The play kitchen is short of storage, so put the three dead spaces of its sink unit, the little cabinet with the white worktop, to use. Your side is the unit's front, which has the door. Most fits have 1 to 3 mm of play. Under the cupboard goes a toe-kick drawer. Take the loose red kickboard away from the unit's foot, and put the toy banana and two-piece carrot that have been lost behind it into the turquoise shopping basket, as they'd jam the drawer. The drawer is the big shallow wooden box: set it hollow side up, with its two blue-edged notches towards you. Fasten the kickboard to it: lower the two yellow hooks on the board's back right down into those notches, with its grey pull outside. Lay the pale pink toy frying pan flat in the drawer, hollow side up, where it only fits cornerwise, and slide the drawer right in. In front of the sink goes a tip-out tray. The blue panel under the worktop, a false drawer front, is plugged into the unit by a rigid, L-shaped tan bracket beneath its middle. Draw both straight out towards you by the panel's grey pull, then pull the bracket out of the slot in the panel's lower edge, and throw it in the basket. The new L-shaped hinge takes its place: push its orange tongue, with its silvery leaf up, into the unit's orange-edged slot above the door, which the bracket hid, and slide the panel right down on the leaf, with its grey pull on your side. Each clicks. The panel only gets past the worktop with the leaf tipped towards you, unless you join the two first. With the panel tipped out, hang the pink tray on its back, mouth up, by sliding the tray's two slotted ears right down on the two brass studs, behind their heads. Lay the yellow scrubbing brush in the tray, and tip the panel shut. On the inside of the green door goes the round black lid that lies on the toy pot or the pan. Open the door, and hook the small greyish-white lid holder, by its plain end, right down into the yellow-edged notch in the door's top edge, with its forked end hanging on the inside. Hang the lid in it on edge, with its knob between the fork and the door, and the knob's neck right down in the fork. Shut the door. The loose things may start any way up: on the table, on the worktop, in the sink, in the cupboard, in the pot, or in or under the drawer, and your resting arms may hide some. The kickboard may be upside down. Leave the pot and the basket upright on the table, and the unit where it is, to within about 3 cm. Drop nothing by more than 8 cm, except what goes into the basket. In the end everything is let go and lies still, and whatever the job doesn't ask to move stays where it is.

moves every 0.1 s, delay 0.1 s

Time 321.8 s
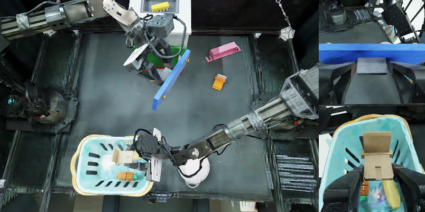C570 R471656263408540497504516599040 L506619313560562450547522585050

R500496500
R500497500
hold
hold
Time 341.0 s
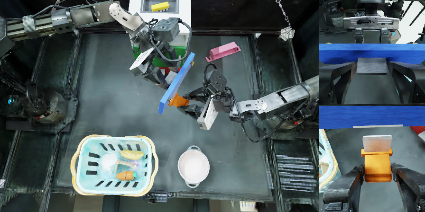C570 R516640304419549533547520586040 L509621311562560450547523585050

R500489503502502502490
R501489503502502503490
R501492501502500503490
R500495498
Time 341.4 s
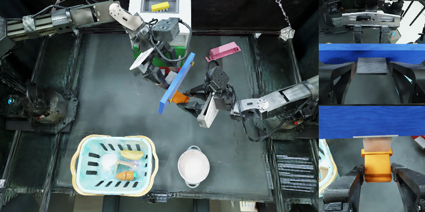C570 R515637306419546536548520585040 L509621311562560450547523585050

R501500496
R501502496
R501502497
R501502497
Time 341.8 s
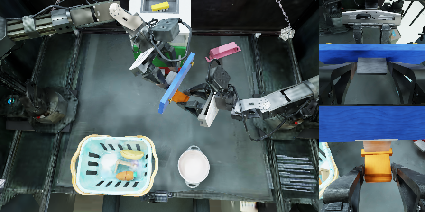C570 R515636306418545536548520586040 L509621311562560450547523585050

R501502497
R501502497
R501502497
R501502497
R501502498
R501502499
R501502500
R501502500
R501502500
R501502500
R501502500
R501502500
R501502500
R501502500
R501502500
R501502500
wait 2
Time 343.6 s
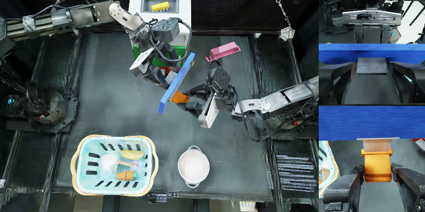C570 R515636305418545535547520586040 L509621311562560450547523585050

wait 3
R501498500
R501496501
R501494501
R501494501
R500492501
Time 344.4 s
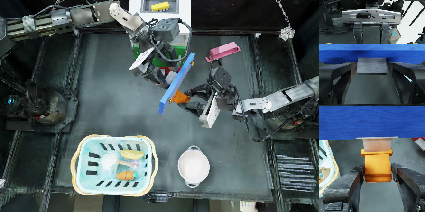C570 R516636305418545535547520586040 L509621311562560450547523585050

R499491501
R499489501
R498486501
R498484502
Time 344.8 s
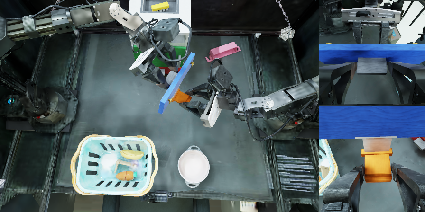C570 R517635305419546535548519586040 L509620311562560450547523585050

R498481503
R498486503
R498489503
R497488503
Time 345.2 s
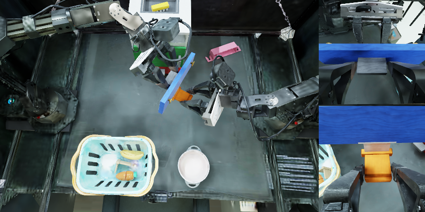C570 R517632305418546535547519586040 L510620311562560450547523585050

R497488503
R497488503
R497487504
R497486504
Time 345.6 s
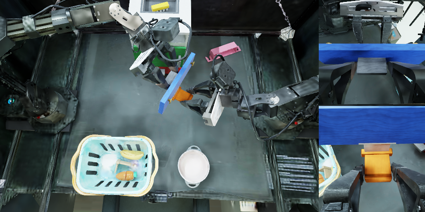C570 R517632305418547534547519586040 L509620311562560450547523585050

R498485505
R497484505
R497483505
R497482505 L499502501
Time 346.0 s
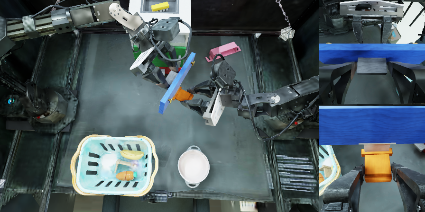C570 R518631305419548534547518586040 L510620311562560450547523585050

R497483505500501503490 L499502500
R497483506500502503490 L499502500
R496483506500502503490 L499502500
R500500500500500500490 L499502500
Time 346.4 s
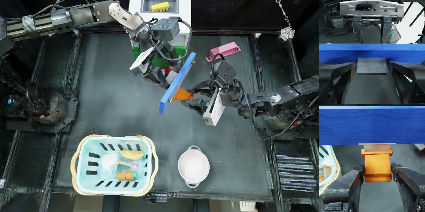C570 R518631305419548534547518586040 L510620311562560450547523585050

L499503500
L499503500
L499502501
L499502500
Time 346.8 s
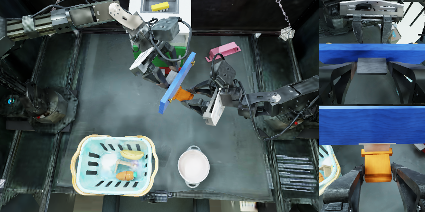C570 R518631305419548534547518586040 L510620311562560450547523585050

R499499501 L499502500
R497499502 L499502500
R496500502 L499502500
R495500503 L499502500
R495500503 L500502501
R496499503
R497497503
R497495503
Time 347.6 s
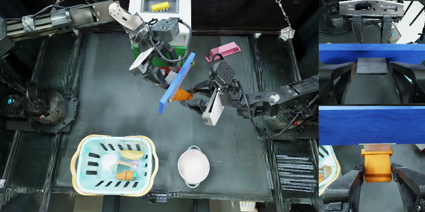C570 R517631305419548534547518586040 L509620311562560450547522585050

R497494503
R498493503
R497491504
R497489503
R497489503
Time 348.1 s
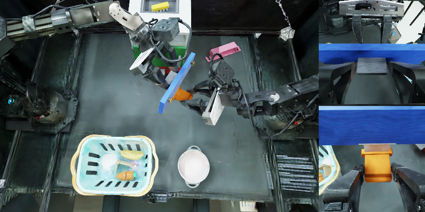C570 R517631305420549534547518586040 L509620311562560450547523585050

R497488504
R497487504
R498486505
R498484505
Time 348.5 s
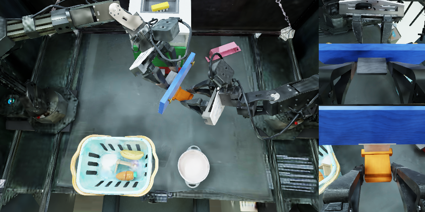C570 R517631305420550533547517587040 L510620311562560450547523585050

R497483505
R498482505500501503490
R498482505500501503490
R498481506501501503490
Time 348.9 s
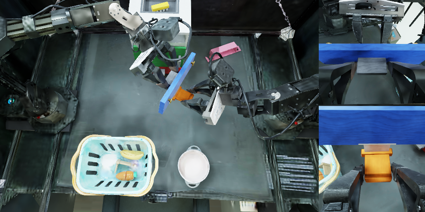C570 R518631305421551533547517587040 L510620311562560449547523585050

R497479506500501504490
R497480506500501504490 L499502500
R497480506500501504490 L499502500
R497481506500501504490 L499503500
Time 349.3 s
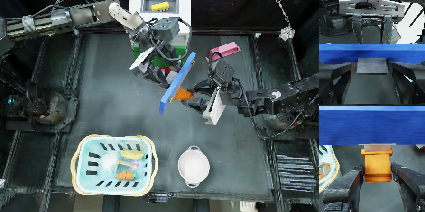C570 R518630305421552533547517587040 L510620311563559449547523585050

R500500500500500500490 L499503500
L499503500
R500498501 L499503500
R500498501 L499502500
R498498502 L499502500
R497499502 L499502500
R496500502 L499502500
R495501502 L499502500
R495501502
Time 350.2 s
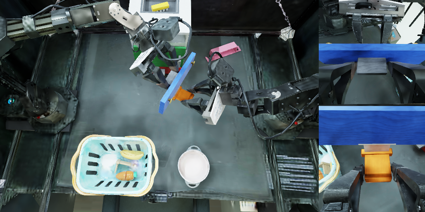C570 R518631305421552533547517587040 L510620311562560449547523585050

R496500502
R497499502
R497498501
R497498501
R497498501
R497498501
R497498501
R497498502
R498498502
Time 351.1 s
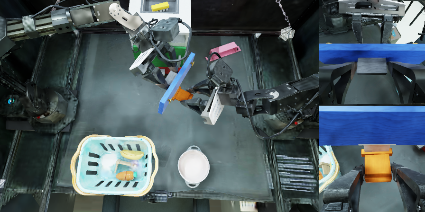C570 R517631305421552533547516586040 L509620311562560450547523585050

R498498501
hold
R499498500 L500498500
L500497500
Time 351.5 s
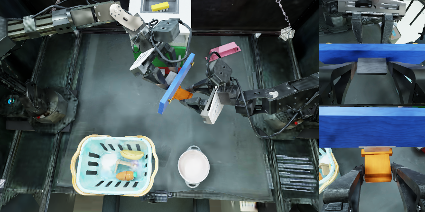C570 R517631306421552534547516587040 L509621311561561450547523585050

L500497500
R499499499 L500497499
L500497499
L500497500
L500497499
L500497499
L500497500
L500497500
L500497499
L500497499
L500497500
L500497500
L500497500
L500497499
hold
R499499500
R499497501
R499497501
R499496501
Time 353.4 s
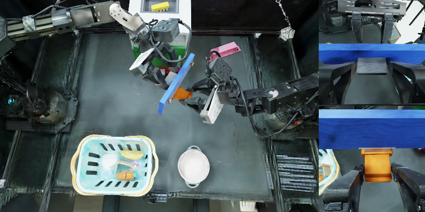C570 R517630306421552533548517586040 L509621311561561449547523585050

R499495501
R499494502
R500494503
R499493502
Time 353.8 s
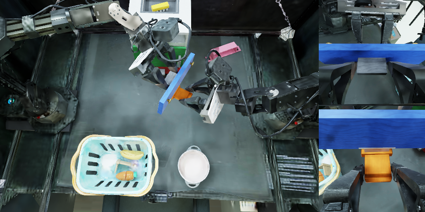C570 R517630306421552533548517586040 L509620311562560449547523585050

R500492503
R499491503
R499490504 L501502500
R499489504 L501502500
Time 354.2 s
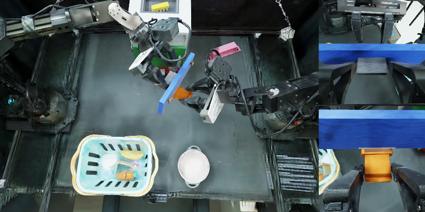C570 R517630306422553533548516586040 L509620311562560449547523585050

R500500500500500500490 L501502500
L501502500
L501502500
L501502500
R500500500501500502490 L501502500
R500501500502501504490 L501502500
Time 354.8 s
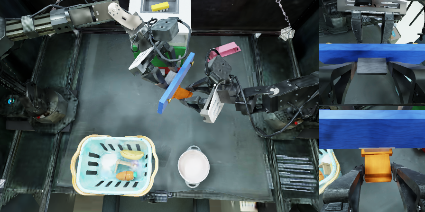C570 R517629306422553533548517586040 L509620311562560450547523585050

R500502500504501504490 L501503500
R500503501505501504490 L501503500
R500503500505500505490 L501503500
R501503500505500505490 L501503500
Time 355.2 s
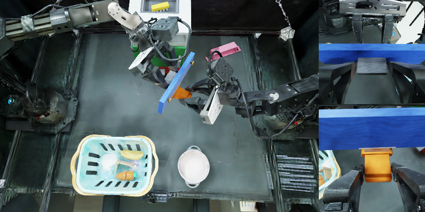C570 R516629306420549536549518585040 L509620311562560450547523585050

R501503500505500504490 L501503499
R501504499505500504490 L501504499
R502503500504500503490 L501504500
R502503501503500501490 L501504501
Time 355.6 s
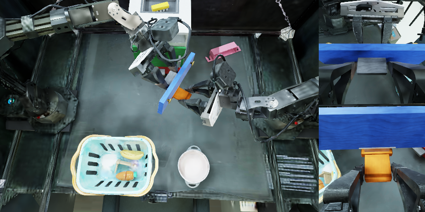C570 R516630306418542538549518586040 L509619311562560449547523585050

R502502501 L501504501
R502503501 L500503501
R502502501 L500503501
R502502501 L500503501
R502502501 L500503501
R502502501 L500502501
R502502501 L500502501
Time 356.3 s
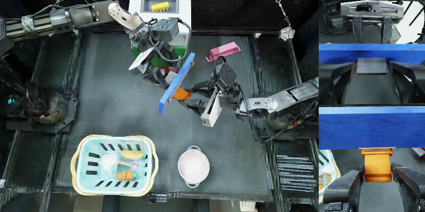C570 R516630306417542538549518586040 L509620311562560449547523585050

R502502500 L500503501
L500502501
hold
hold
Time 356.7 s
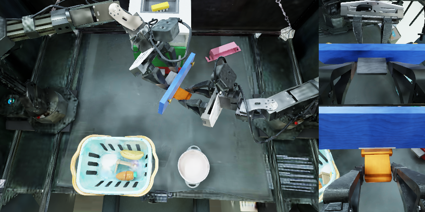C570 R516630306417541539548517586040 L509620311562560449547523585050

R501499499
R501498499
R501497500
R501495500
R501494500
R501493500
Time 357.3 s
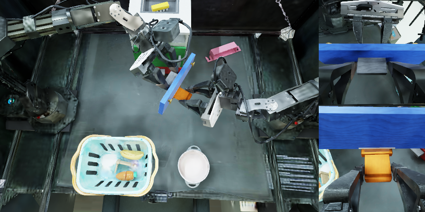C570 R516631306418542539549516586040 L510621311562560449547523585050

R501492500499500502490
R500492500
R500491500
R500492500500500502490
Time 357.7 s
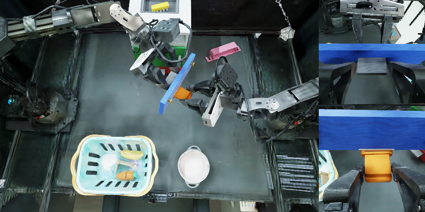C570 R517630306418541539548515586040 L510621311562560449547523585050

R500490500
R500490500
R500489500
R500487500
R500487500
R500488500
R500489500500500503490
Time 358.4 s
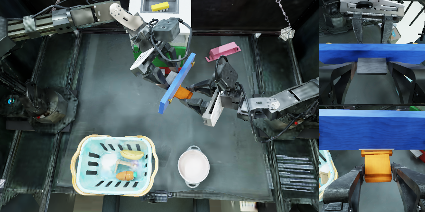C570 R517630306418541539549515586040 L510620311562560449547523585050

R500489500500500503490
R500489500
R500490500
R500490500
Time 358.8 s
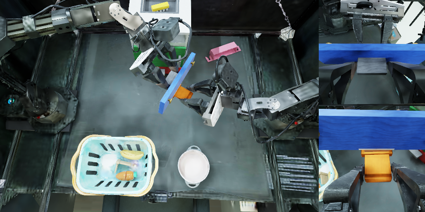C570 R517629306418541539549515586040 L510620311562560450547523585050

R500490500
R500489500
R500488500
R499488500
R499487501
R499487501
R499487500
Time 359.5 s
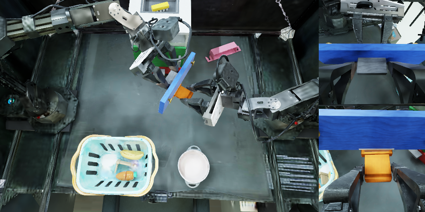C570 R517629306418541539549515586040 L510620311562560450547523585050

R499485501 L500502499
R499485502 L500502499
R499485502499500503490 L500503499
R499486501 L500503499
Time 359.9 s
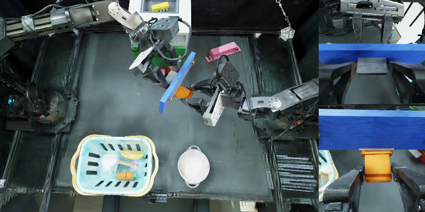C570 R517628306418541539549515586040 L510619311563560450547523585050

R499487501500500503490 L500503499
R499487501500500503490 L499503499
R499487501500500503490 L499503499
R499487501500500503490 L499503499
R499487502500500503490 L500504499
R499487502500500503490 L500504500
R499487501500500503490 L499503499
R499487501500500503490 L499503499
R499487502500500503490 L500504500
R499487501500500503490 L500504499
R498487501500500503490 L499503499
R497487502500500503490 L500504499
R496487502500500503490 L500504499
R496487502 L500504499
R496486502500500503490 L500504499
R496487502 L500504500
R497488502 L500505500
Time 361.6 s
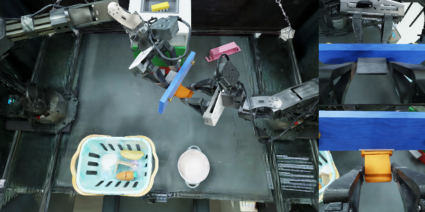C570 R517628306418541539549515586040 L509619311563559450547523585050

R497488502 L501504500
R497488502 L500504500
R497488502 L501504500
R497488502 L501504500
R497489502 L501504500
R497491502 L501505500
R498493502 L501506500
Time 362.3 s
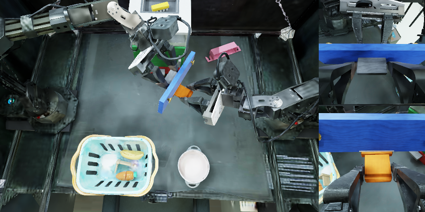C570 R517627306418541539549515586040 L509619311563559449547522585050

R498493502 L501506500
R498493502 L501506500
R499494502 L501506500
R499496501 L501506500
R499497501 L501506500
R499499502 L501506500
R500501501 L501506500
R500501502500500501517 L502507500
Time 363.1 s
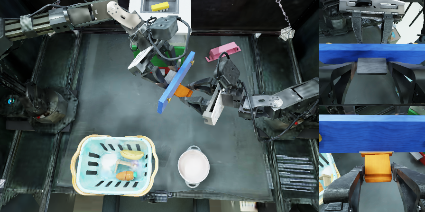C570 R516626306417540539548516586040 L509618311562559449548522585050

R500501502500500501517 L502507500
R501501501500500500515 L502507500
R501506502 L502501499
R501508501 L502499499
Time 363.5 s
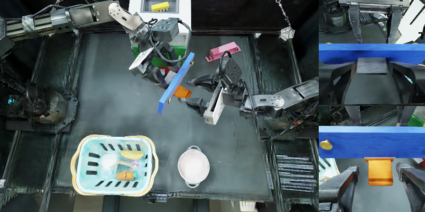C570 R516624306416537539547516587055 L509621312561561450547522585050

R501509501 L502499498
R502509501 L502499498
R509506498 L502499498
R515503495 L502499498
R517502493 L502499498
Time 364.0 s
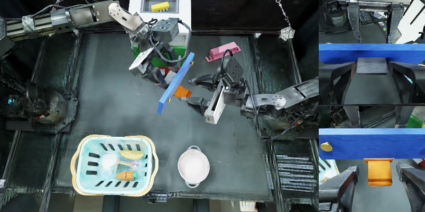C570 R517623307416537539548517586056 L509621312561561450547522585050

R514506492 L502499498
R513509494499500497500 L501499498
R512511495499500497500
R511512494500500496500
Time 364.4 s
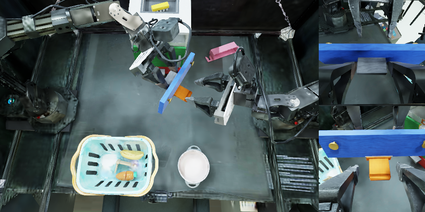C570 R521619305415536539548518586056 L509621311562561450547523585050

R511513495500500496500
R511513495500500496500
R510512495500500496500
R508514496500500495500
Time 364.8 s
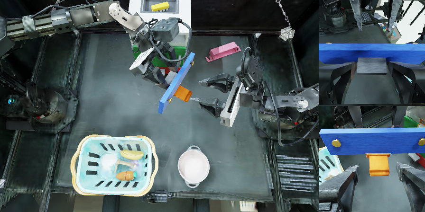C570 R524618303415536539548518586056 L509621311562561450547523585050

R506514497500500496500
R504515498500500496500
R503515497500500496500
R503515497500500496500
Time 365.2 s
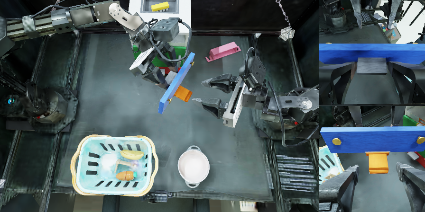C570 R525618303415536540548518586056 L509620311562560450547523585050

R503515498500500496500
R502516498500500496500
R502516498500500496500
R502515498500500496500
R502515498500500496500
R502515498500500496500
R502515497500500496500
R502515497500500496500
R502515498500500496500
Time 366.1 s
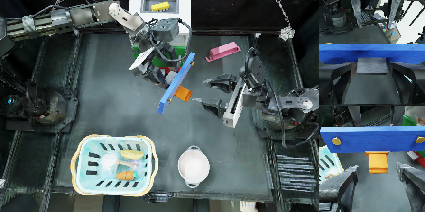C570 R525618303416536540548518586056 L509620311562560450547523585050

R502515497499500496500
R502515497499500496500
R502515498500500496500
R502514498500499497500
R502514498500499497500
R502515498500500496500
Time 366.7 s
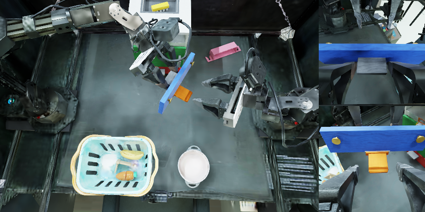C570 R525618303416536540548518586056 L509620311562560450547523585050

R502515499500500496500
R502515498500500496500
R502515498500500496500
R502515498500500496500
R502515498500500496500
R502515498500500496500
R501514498500500497500
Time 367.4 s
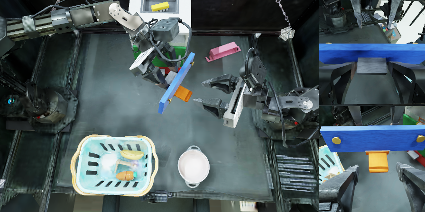C570 R525618303416537539548518586056 L509620311562560450547523585050

R501510499
R500506499
R500504499
R500504499
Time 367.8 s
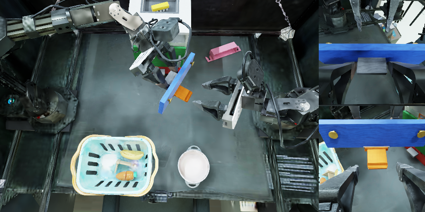C570 R525620302416538539548517586056 L509620311562560450547523585050

R500503500
R500504500
R502516498502499496500 L500502504498494496490
R503530496504499492500 L499503507496489492490
R502525496504499493500 L497500510495484489490
R502514497502499496500 L496499512495481488490
R501503500500500499500 L496499513495480488490
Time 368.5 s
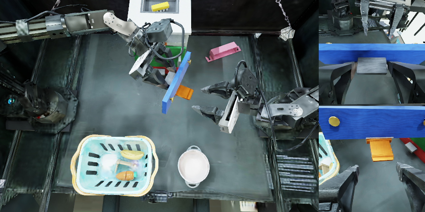C570 R526627301418542540548512587056 L509623313573553456537524590050

R500499501499500501500 L496500512496480489490
R499495501 L495501511497480491490
R500493502499501502500 L495502511498479491490
R499492502 L494503512499479492490
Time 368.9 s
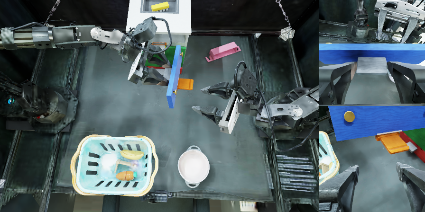C570 R526627301418542539548511587056 L509624318587541474516526595050

R499491502498501502500 L494504513499479493490
R499490502498501503500 L493503514500479495490
R499490503498501503500 L493505515501479496490
R499489502498501503500 L495505514502478497490
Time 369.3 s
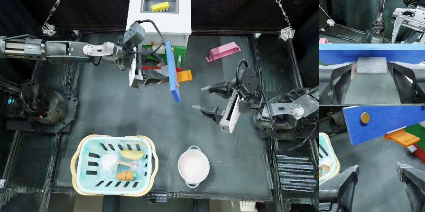C570 R526626301418541539548512587056 L507625322594534497493528596050

R498489502498501503500 L496506514503477498490
R498490502499501503500 L496506514503477499490
R498491503 L495509514503477501490
R499491503498501502500 L495511514504478503490
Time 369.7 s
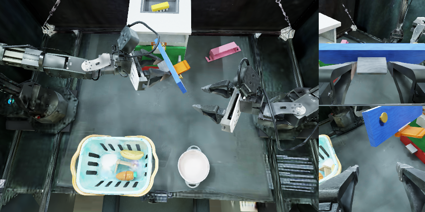C570 R526624301417540539548513587056 L506626328592531525466528590050

R499491503498501502500 L496509513504478504490
R499492503498501502500 L498505512504479505490
R498492503498501502500 L498503512504479505490
R498494504493506501500 L499503511503479506490
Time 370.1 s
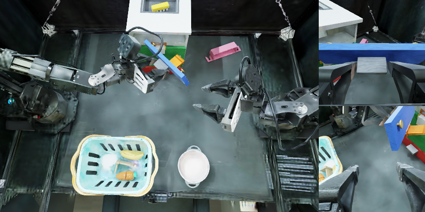C570 R526623301417540539548515587056 L504630332580535549442523578050

R499496505487510500500 L499502511502479506490
R499498506483514499500 L499502510502480507490
R499500506481515498500 L499502509502480507490
R499501506481516497500 L499501509501480507490
